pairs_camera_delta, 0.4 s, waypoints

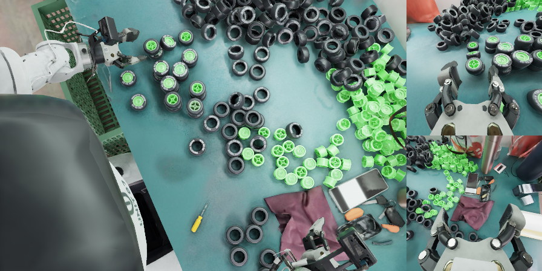R 299 235 763, 69 -32 65, 55 81 -18, 120. L -187 -265 1037, 91 -26 31, 30 95 -11, 64. Camera 1029, 0 -20 -98

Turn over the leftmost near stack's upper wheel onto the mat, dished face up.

L: position x=+17 y=-2 z=+23 grip=+1
